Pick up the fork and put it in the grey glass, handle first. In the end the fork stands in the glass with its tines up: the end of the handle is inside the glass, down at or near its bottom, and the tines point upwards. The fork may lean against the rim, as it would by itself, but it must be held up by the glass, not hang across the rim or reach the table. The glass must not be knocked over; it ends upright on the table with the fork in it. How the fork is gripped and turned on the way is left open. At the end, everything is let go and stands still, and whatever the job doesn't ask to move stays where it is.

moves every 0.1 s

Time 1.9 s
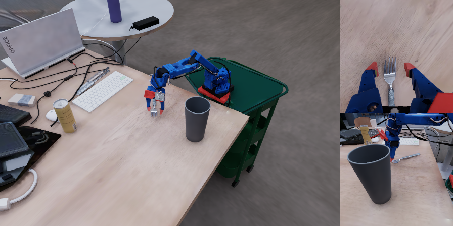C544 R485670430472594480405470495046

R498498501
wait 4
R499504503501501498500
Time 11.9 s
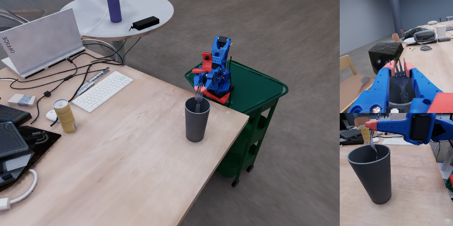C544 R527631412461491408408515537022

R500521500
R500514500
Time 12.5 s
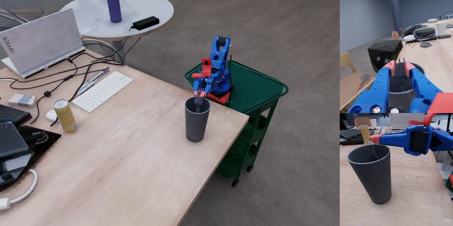C544 R527635412461492408408515537022

R500503500
R500503500
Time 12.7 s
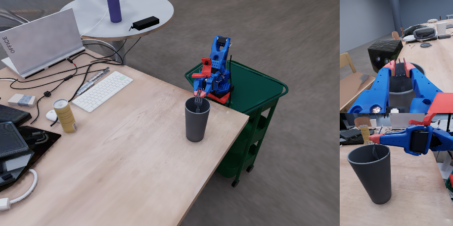C544 R527635412461492408408515537022

R500504500
R500503500
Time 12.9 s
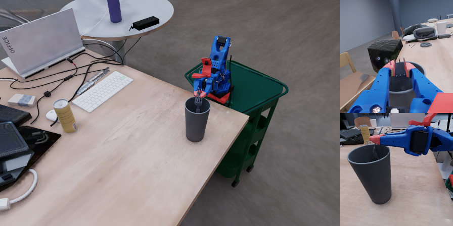C544 R527635412461492408408515537022

R500502500
hold
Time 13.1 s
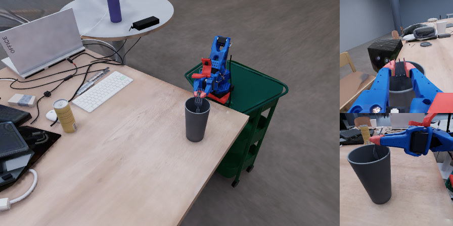C544 R527635412461492408408515537022

hold
R500501499500500499529
R500500500500500500529
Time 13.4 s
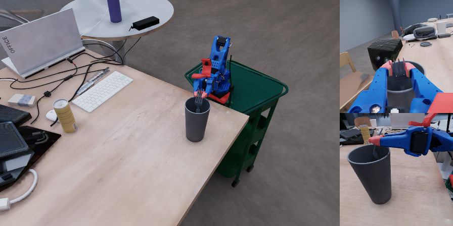C544 R527635412461493408408515537035

R500501500500500500524
R500500500500500500506
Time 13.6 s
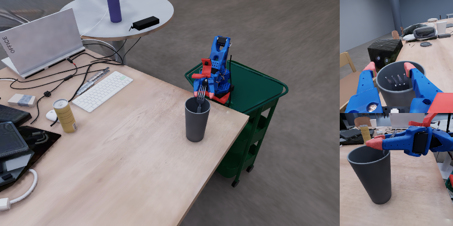C544 R527635412461492408408515537049

hold
hold
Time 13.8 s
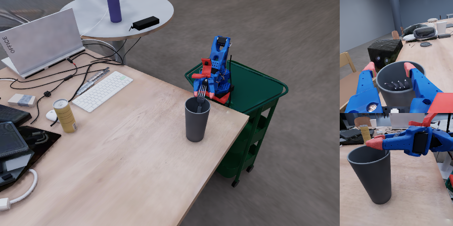C544 R527635412461492408408515537050

hold
R499494502
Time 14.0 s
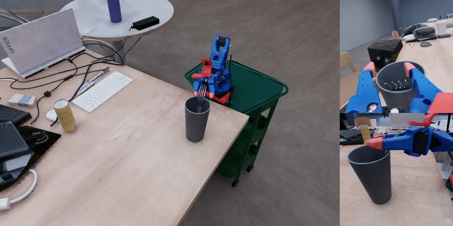C544 R527635412461493408408515537050

R497488503500502500500
R500474511501502499500
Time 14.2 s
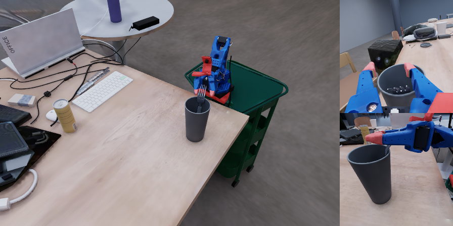C544 R527633412462495408408515537050

R503463518503502498500
R504465517502501500500
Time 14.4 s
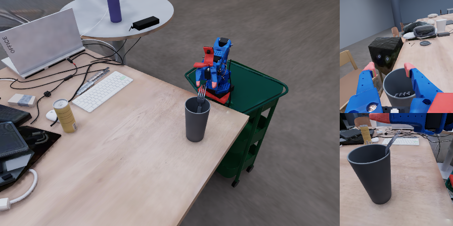C544 R528625416462498408409515538050

R503475514502501500500
R500488508
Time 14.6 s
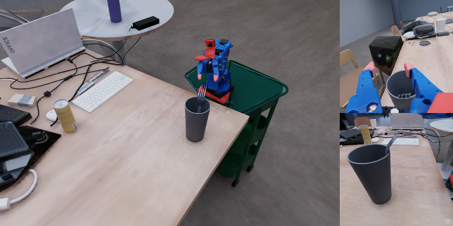C544 R529621417462500408409515538050

R498494504
R497499502
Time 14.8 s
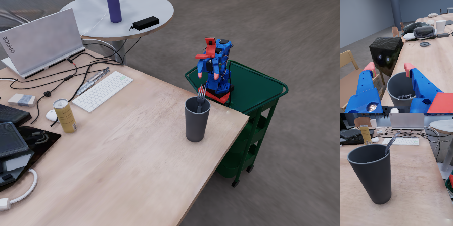C544 R529621418462500408409515538050

R498500502
R498500502
R498499502
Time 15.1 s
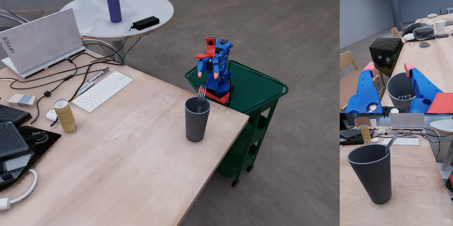C544 R529621418461499408409515538050

R498500501
hold
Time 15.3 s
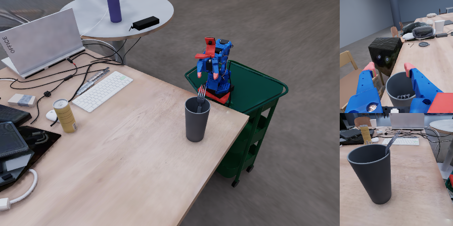C544 R529621418461500408409515539050

hold
hold
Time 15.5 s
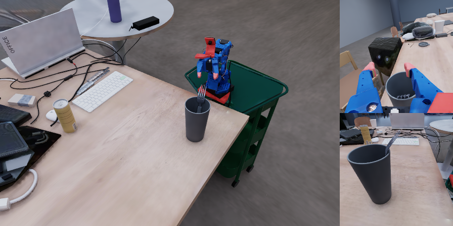C544 R529621418461500408409515539050

hold
hold
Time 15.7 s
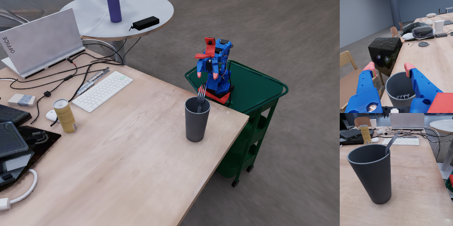C544 R529621418461500408409515539050

hold
hold
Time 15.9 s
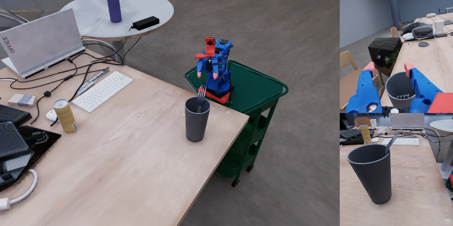C544 R529621418461500408409515539050

hold
hold
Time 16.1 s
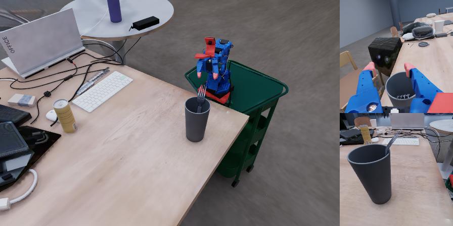C544 R529621418461500408409515539050

hold
hold
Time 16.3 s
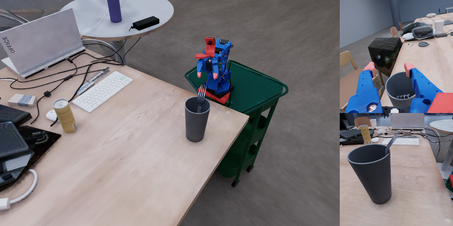C544 R529621418461500408409515539050

hold
hold
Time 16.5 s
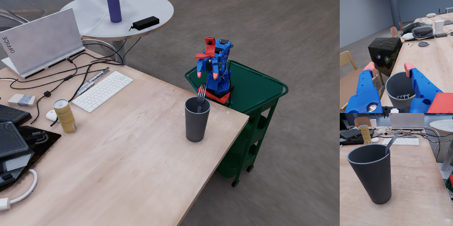C544 R529621418461500408409515539050

done
